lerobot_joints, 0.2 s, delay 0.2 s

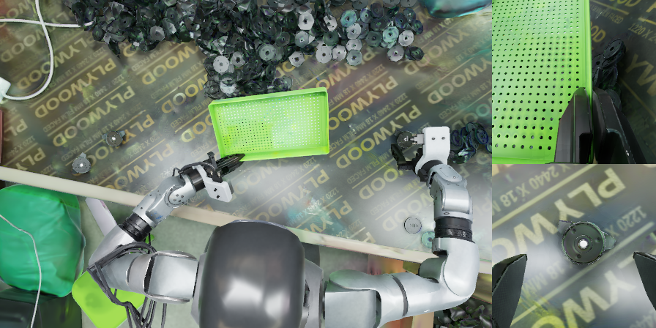R joints -28 -70 21 20 62 34 20, 311 -337 55, 61 9 -79, 14 -99 -1, 80. L joints 0 60 -21 -22 5 -18 -15, 229 70 103, 55 -78 -30, -70 -23 -68, 3. Camera 144 13 851, 10 6 -99, 12 -99 -5
{"right_j1.pos": -27.8, "right_j2.pos": -70.1, "right_j3.pos": 21.5, "right_j4.pos": 20.1, "right_j5.pos": 62.1, "right_j6.pos": 33.6, "right_j7.pos": 20.1, "right_grip.pos": 98, "left_j1.pos": 0.1, "left_j2.pos": 59.9, "left_j3.pos": -20.9, "left_j4.pos": -22.1, "left_j5.pos": 5.0, "left_j6.pos": -17.5, "left_j7.pos": -15.2, "left_grip.pos": 3}

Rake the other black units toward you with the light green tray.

{"right_j1.pos": -27.8, "right_j2.pos": -70.1, "right_j3.pos": 21.5, "right_j4.pos": 20.1, "right_j5.pos": 62.1, "right_j6.pos": 33.6, "right_j7.pos": 20.1, "right_grip.pos": 99, "left_j1.pos": 16.4, "left_j2.pos": 67.9, "left_j3.pos": -21.5, "left_j4.pos": -34.5, "left_j5.pos": -9.8, "left_j6.pos": -19.4, "left_j7.pos": -22.8, "left_grip.pos": 0}
